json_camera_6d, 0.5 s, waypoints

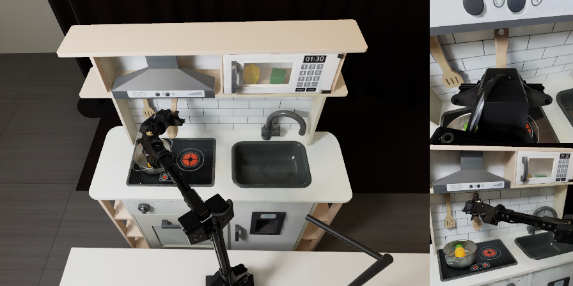R -124 -83 907, 26 -46 85, 96 18 -19, 15. Camera 831, -4 -62 -79
{"arm": {"position": [-0.124, -0.083, 0.907], "rotation": [0.064, -0.871, -0.487, 0.964, 0.180, -0.194], "gripper": 0.015}}

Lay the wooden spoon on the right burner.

{"arm": {"position": [-0.109, -0.037, 0.916], "rotation": [0.049, -0.986, -0.157, 0.987, 0.072, -0.145], "gripper": 0.000}}
